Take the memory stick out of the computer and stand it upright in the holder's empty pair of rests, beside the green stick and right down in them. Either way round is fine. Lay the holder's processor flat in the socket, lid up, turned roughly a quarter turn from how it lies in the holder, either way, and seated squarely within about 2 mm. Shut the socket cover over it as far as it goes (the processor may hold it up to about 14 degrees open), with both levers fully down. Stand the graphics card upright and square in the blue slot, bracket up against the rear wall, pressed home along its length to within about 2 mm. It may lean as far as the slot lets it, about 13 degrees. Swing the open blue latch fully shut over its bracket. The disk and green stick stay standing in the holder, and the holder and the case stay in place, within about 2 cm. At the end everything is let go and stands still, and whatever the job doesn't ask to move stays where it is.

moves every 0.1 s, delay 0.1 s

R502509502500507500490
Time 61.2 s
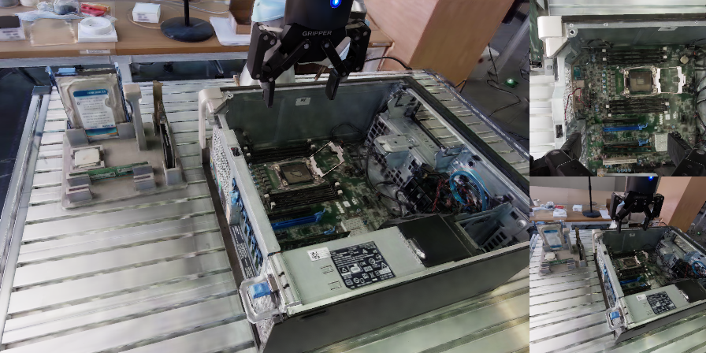C547 R521570349504600504596495528088

R504518503500515501490
R507530506500525501474
R509536507499529502482
R509541508499532502466
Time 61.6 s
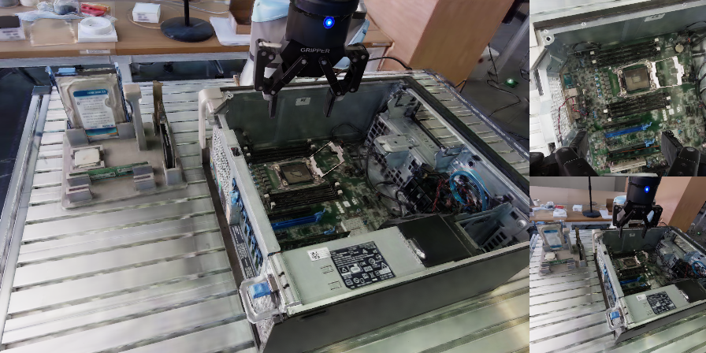C547 R523577351503600503600496507070

R510540508499533502480
R509540508500533501466
R509541508500533501481
R509541508500532502467
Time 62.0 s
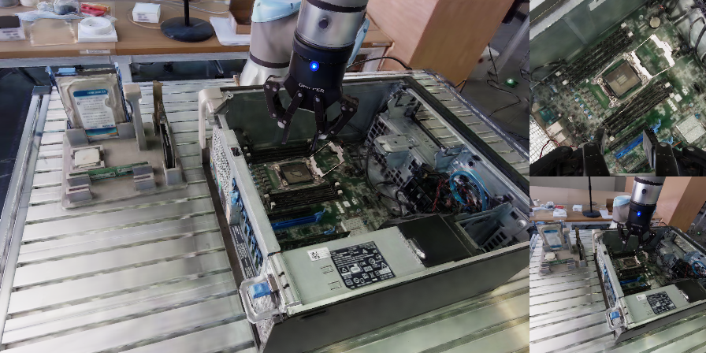C547 R527592354502600501594498465036

R509540508499532502481
R508533507500527502474
R506527506500522501488
R503514503500511500491
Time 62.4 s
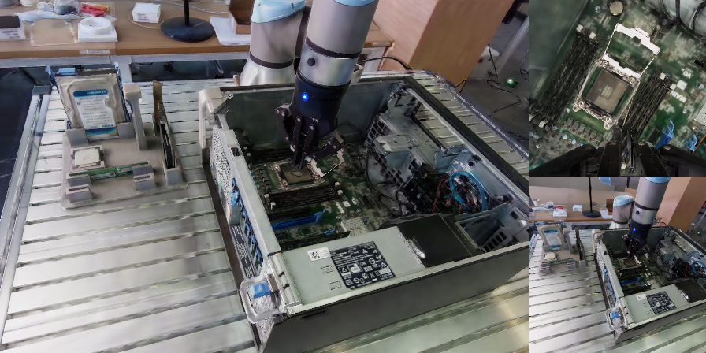C547 R530606356500600500574500433006

R501506501500504500500
hold
hold
hold
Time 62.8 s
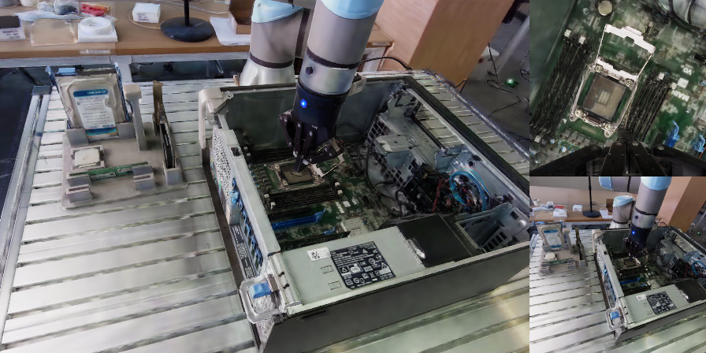C547 R530608357500600500569500428000

hold
R499509500
R499519500
R500527501
R500527501
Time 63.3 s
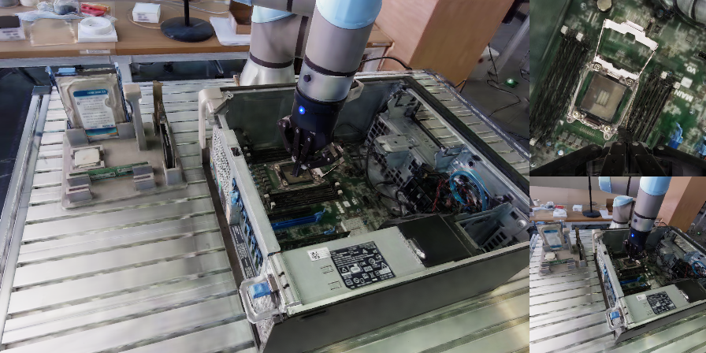C547 R530613357500600500569500428000

R500521501
R500515501
R500507501
R500504501
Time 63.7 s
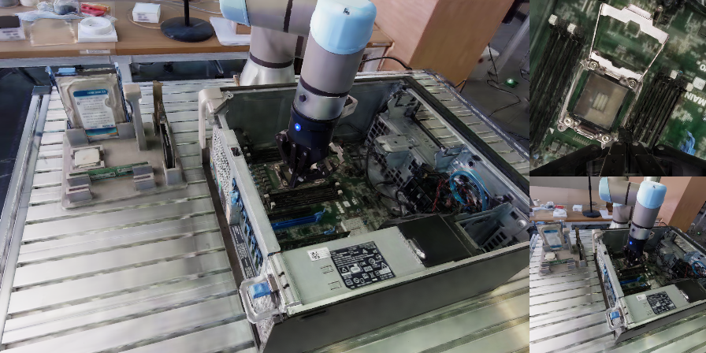C547 R530619357500600500569500428000

hold
hold
R500492500
R500483500
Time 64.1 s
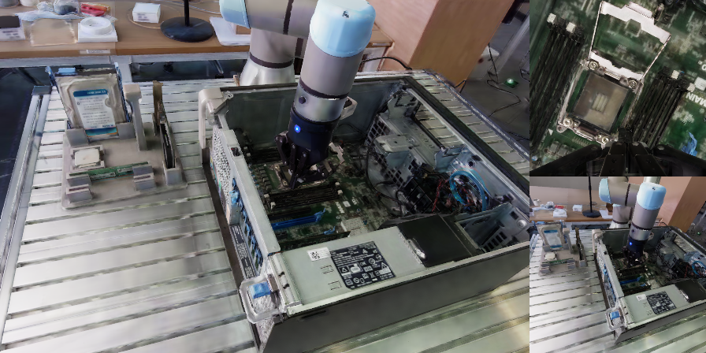C547 R530620357500600500569500428000

R501475489499505500500
R503476479497510499500
R507485458496520498514
R510494446495525497510
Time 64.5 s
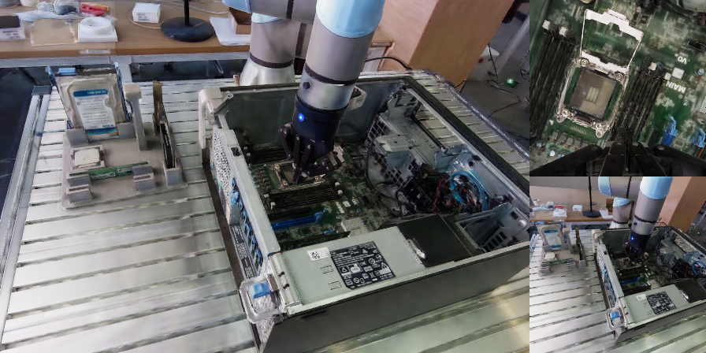C547 R531612352501600498563498422001

R511499440495528497515
R510499445495526497500
R508499459496519498508
R506500471497513499500
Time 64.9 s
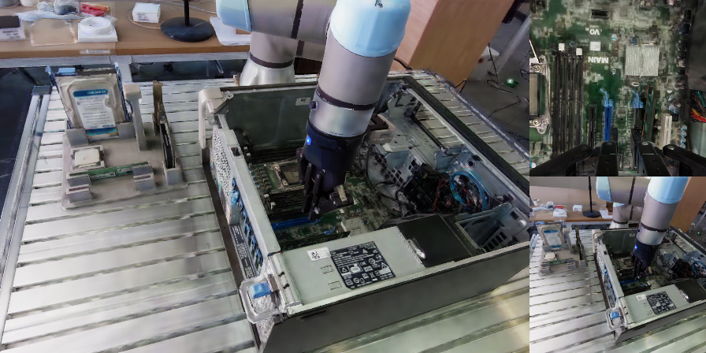C547 R534611332502600492534491406016

R503500487499506499500
R501500494
hold
hold
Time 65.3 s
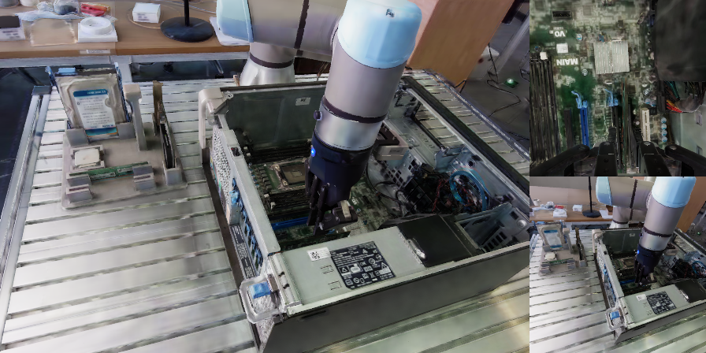C547 R536611327503599490525490404019

hold
R500508499
R500516498
R500522498
R500522498
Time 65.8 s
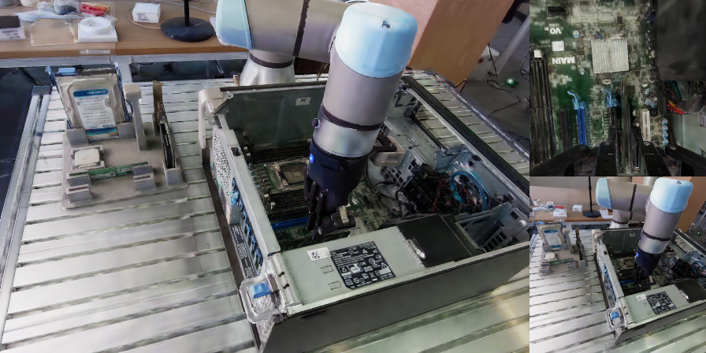C547 R536615326503599490526489404019

R500514500500500500482
R500506501500500500482
R500500501500500500482
hold
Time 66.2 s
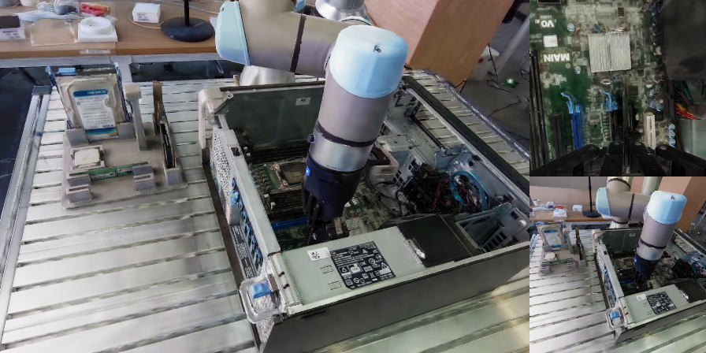C547 R536619326503599490526490404003

hold
hold
R500490501
R500481501
R499459501
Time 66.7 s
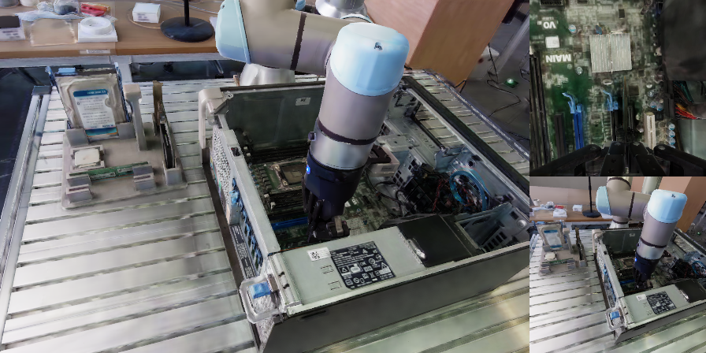C547 R536617326503599490526490404002

R499446502
R498430503
R498426503
R493429505503499501499
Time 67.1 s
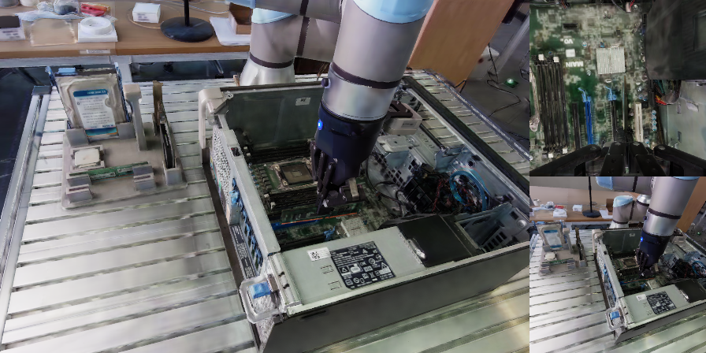C547 R535597327503599490526490404002

R489437507506497502499
R486457507508497503499
R487470505507497502499
R492488503504499501499
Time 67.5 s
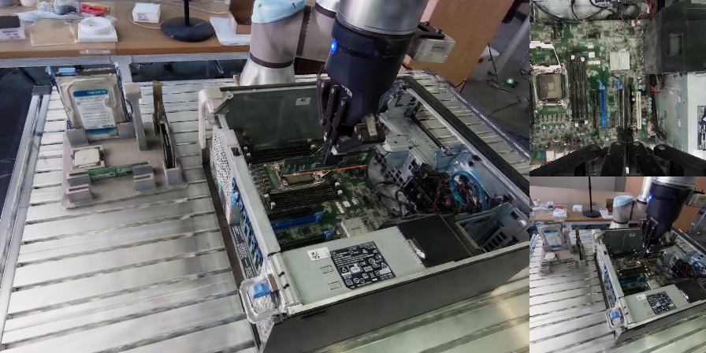C547 R532577329501600496528496404002

R496495501
hold
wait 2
R490500502
R481500504
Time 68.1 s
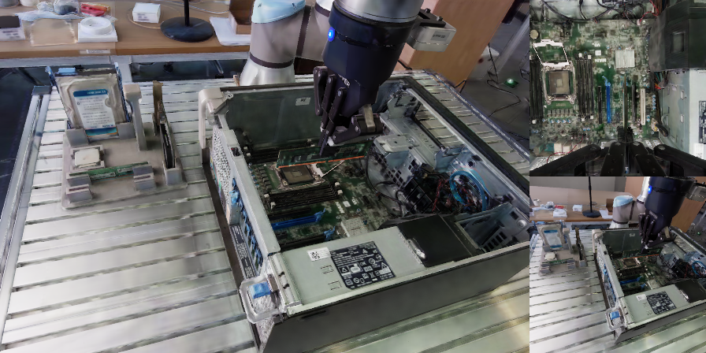C547 R530574330500600500529500404002

R462500509500499500499
R450500512500498500499
R435500516
R430500518500498500499
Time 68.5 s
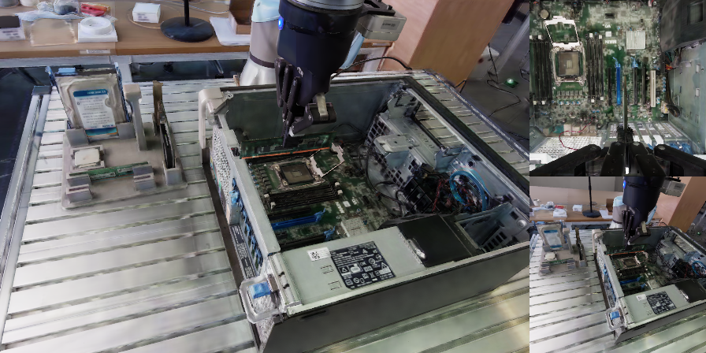C547 R518574332500600500530500405002

R426500519500498500499
R426500519500497500499
R426501518
R427501518501498500499
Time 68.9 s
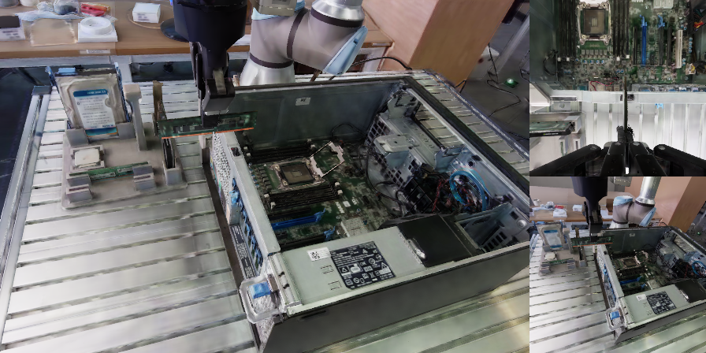C547 R488573339500600499533499406002

R427505517501498500499
R427508517500497500499
R435525515
R443539513500498500499
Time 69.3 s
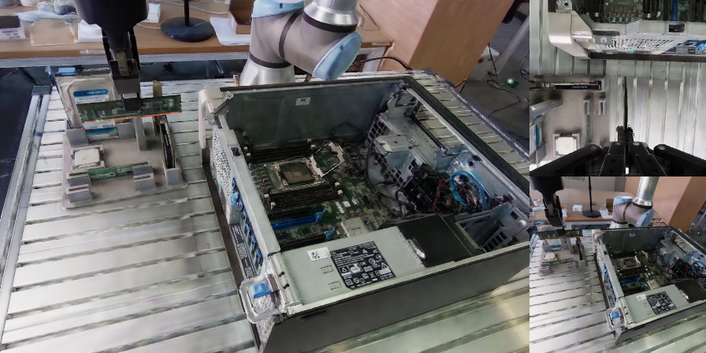C547 R461576345500600500536500407002

R464560509
R477569506
R492570503
R497564501
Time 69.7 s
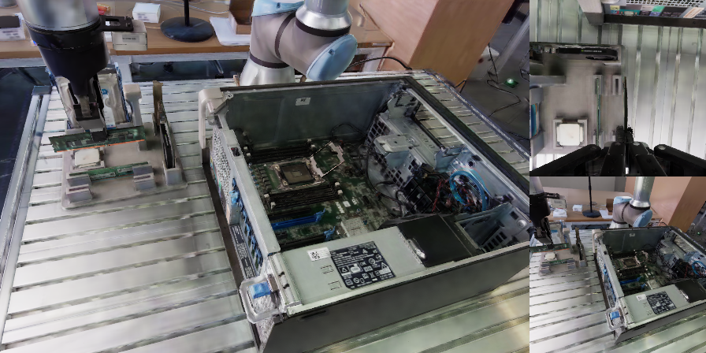C547 R448593348500600500537500407002

R501547500
R501534500
R501515500
R501507501
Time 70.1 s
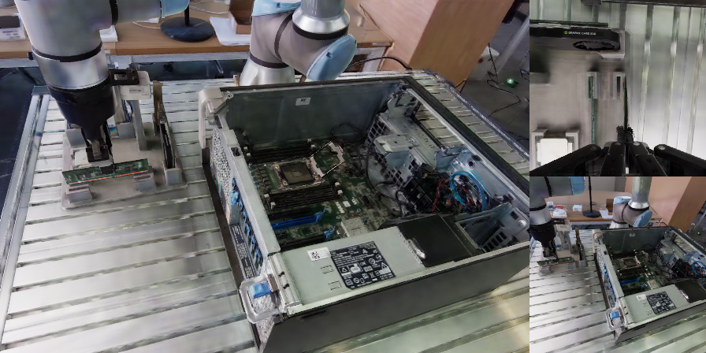C547 R447613348500600500537500407002

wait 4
R499505502
R497510504
R497512504
R498510502
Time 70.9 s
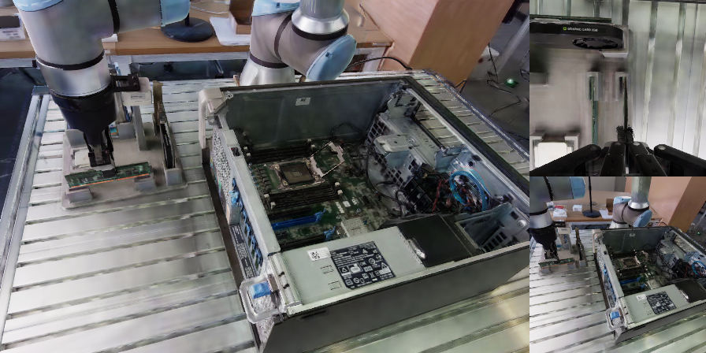C547 R447615349500600500537500407002

R500505500
R500502500
hold
hold
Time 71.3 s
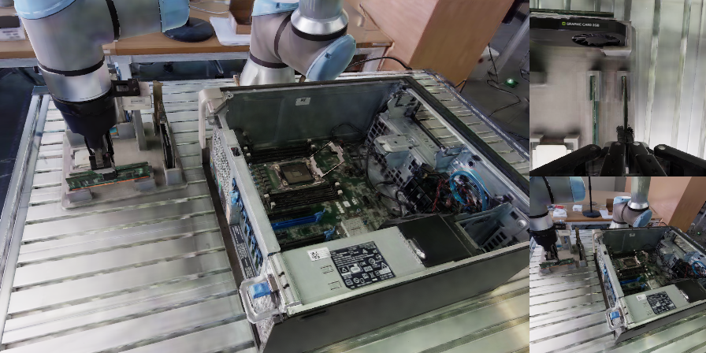C547 R447617349500600500537500407002

R500505500
R500510500
R500514500
R500514500
R500511500
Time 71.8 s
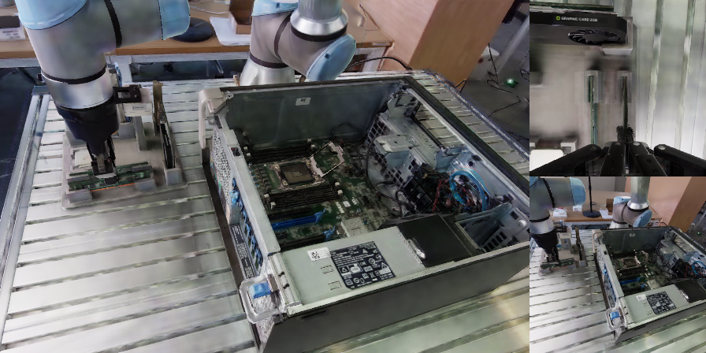C547 R447621350500600500537500407002

R500508500
R500504500
hold
hold
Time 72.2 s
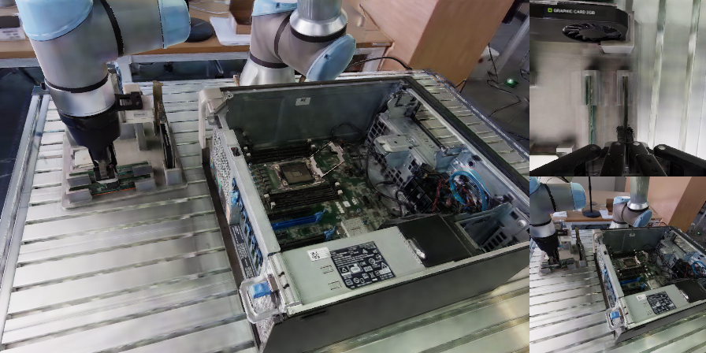C547 R447623350500600500537500407002

hold
R500500500500500500515
R500500500500500500515
R500500500500500500515
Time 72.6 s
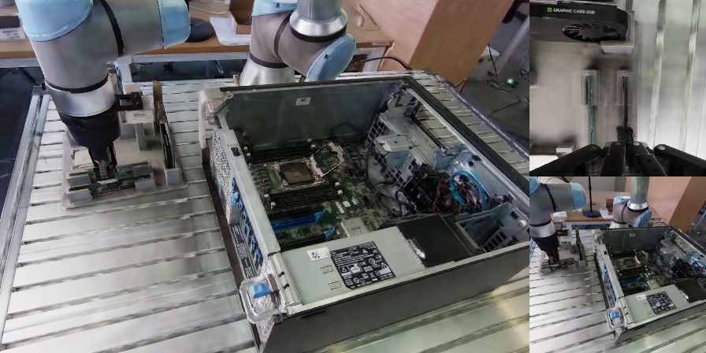C547 R447623350500600500537500407007

hold
hold
hold
R500490500
R500481500
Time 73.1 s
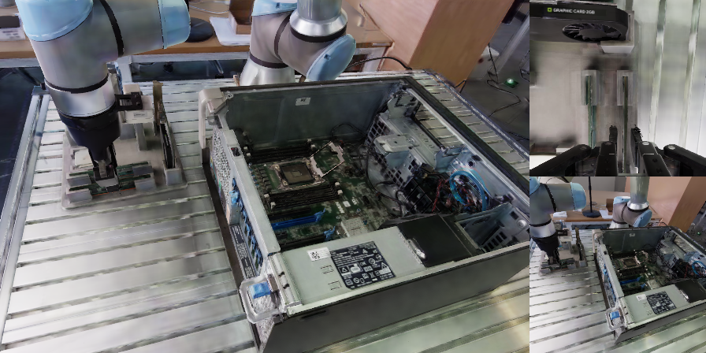C547 R447623350500600500537500407017

R496470501499502501500
R493467503499505501500
R491475504500515500506
R493486504500524500506
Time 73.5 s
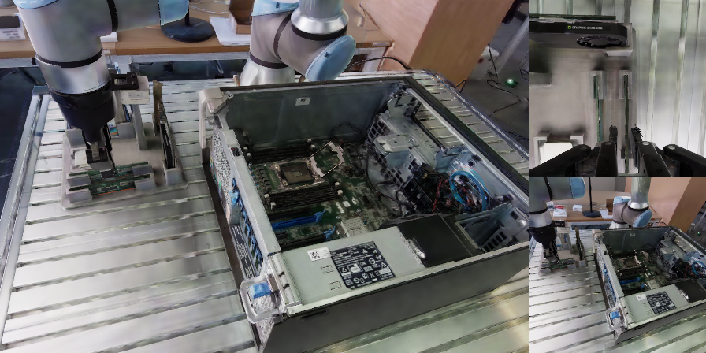C547 R446615350500600500535500406017

R492494504500531500513
R492495505500533500507
R489496507500538500514
R487497508500542500508
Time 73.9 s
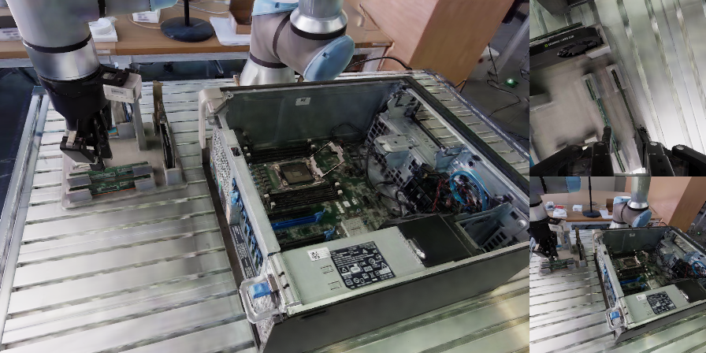C547 R443611352500600501494501400029

R485497510499546501516
R485498510499547501509
R487500510500547500517
R488501510500547500510
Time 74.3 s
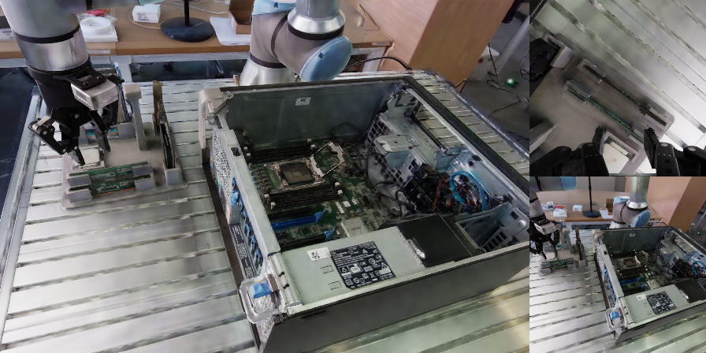C547 R438611356500600500440500420045

R483508518500539500511
R478515525500531500500
R481517525500519500500
R487515519500512500500
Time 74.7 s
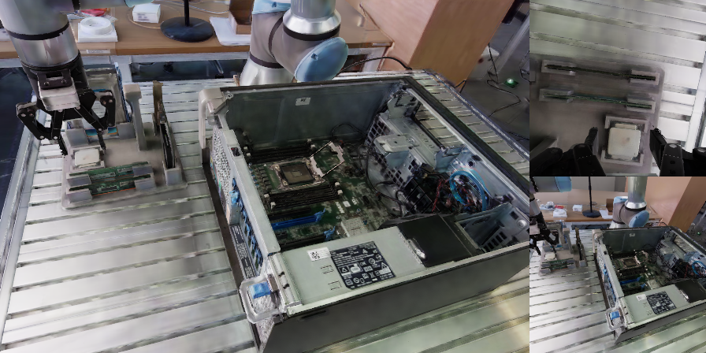C547 R431614363500600500410500456056

R495508509499505500500
R497504504
hold
hold
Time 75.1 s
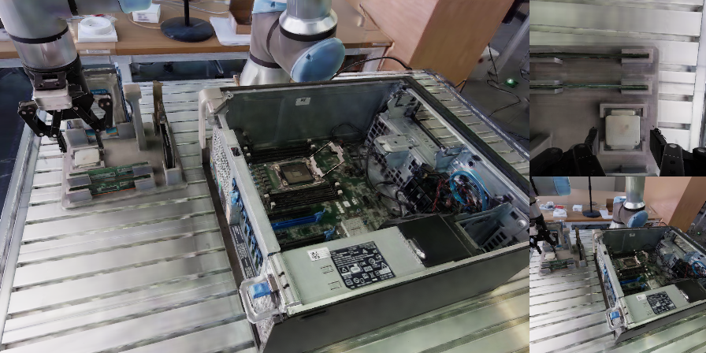C547 R429617367500600500407500463056

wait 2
R500507500
R500514500
R501519500
R500519500
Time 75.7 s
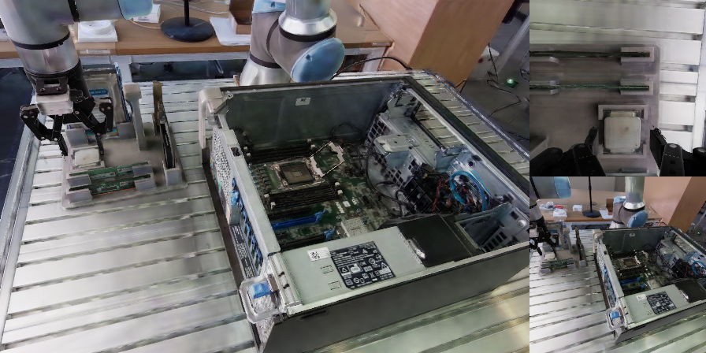C547 R429620367500600500407500463056

R500512500501500500460
R500506500501500500460
R501500500500500500460
R500500500500500500460
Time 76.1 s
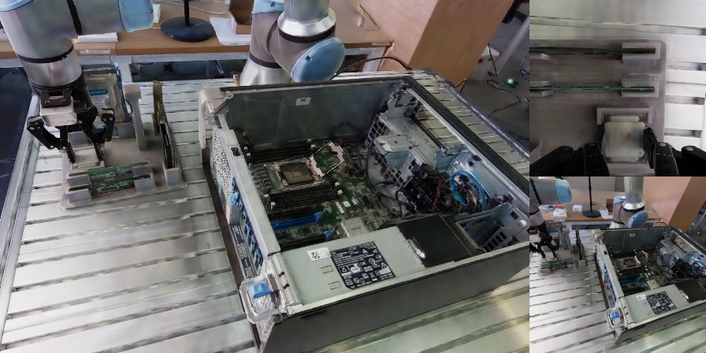C547 R429624367500600500407500463042

R500500500500500500460
R500500500500500500460
hold
R500491500
R500481499
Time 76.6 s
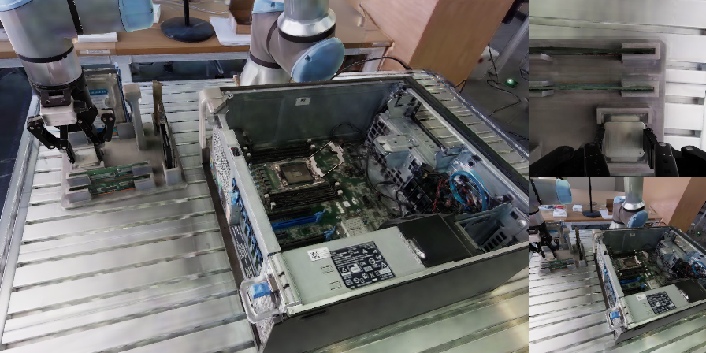C547 R429624367500600500407500463042

R500460498
R500447498
R500433497
R500428497
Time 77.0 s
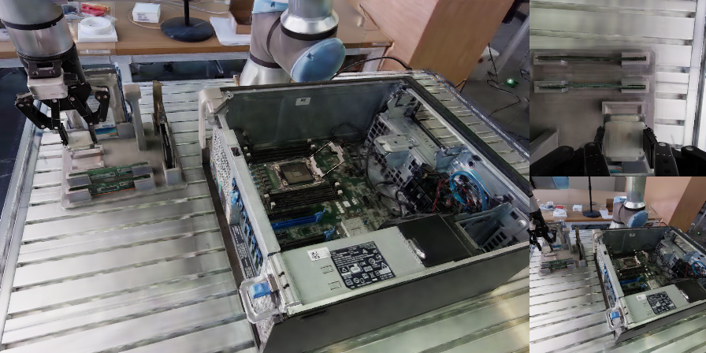C547 R429610366500600500407500463042

R507426497
R513429498
R532445498500489500490
R545458498500478500490
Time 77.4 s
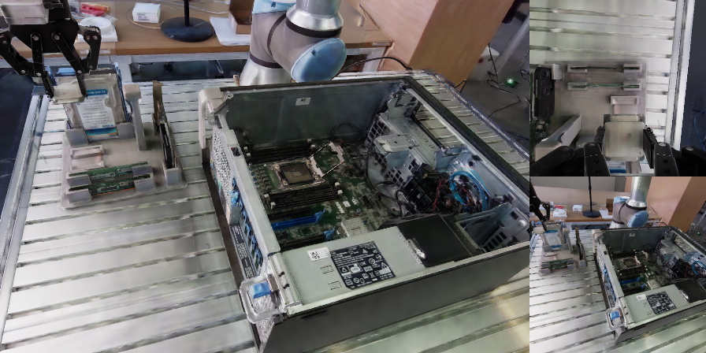C547 R432584366500600500407500462042

R563478499500468500490
R570489501500468500490
R575497501500467500490
R575497501500468500490
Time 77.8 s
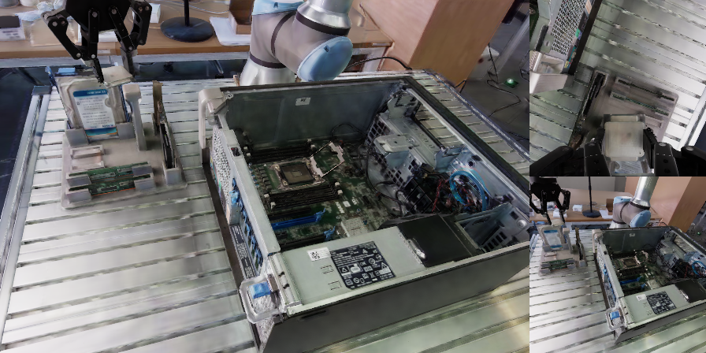C547 R455576366500600500428501431042

R575498501499468501490
R575498501499468500490
R575498501500468500490
R575498500500468500490
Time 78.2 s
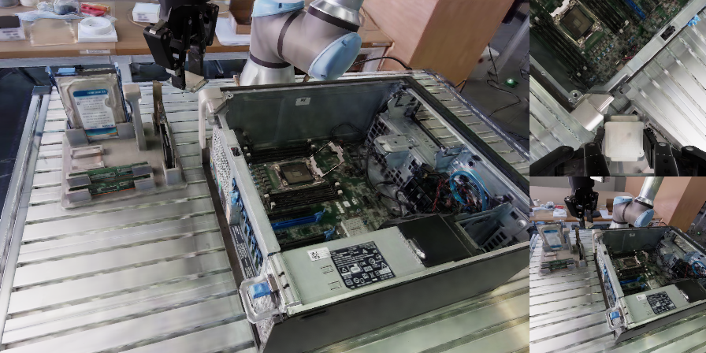C547 R483575366500600500462500408042

R576499501500468501490
R575499501500467500490
R572508502500465500490
R569517502500462500490
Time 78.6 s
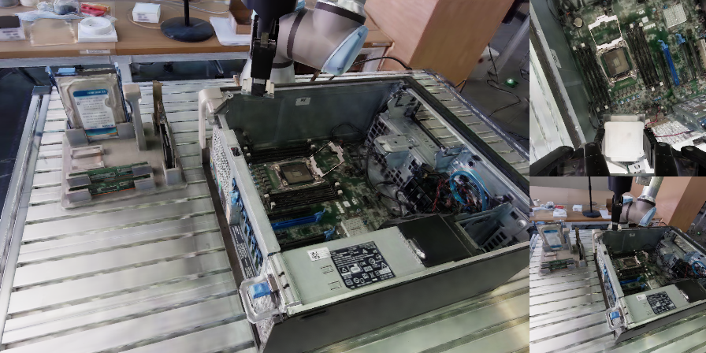C547 R510575367500600500503500400042

R556538501500474500490
R543552501500487500490
R523567501
R512571501
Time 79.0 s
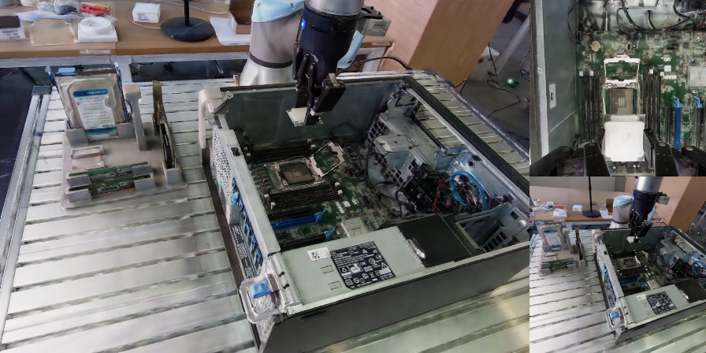C547 R530590367500600500532500405042

R504568501
R503562502
R502544501
R501531501
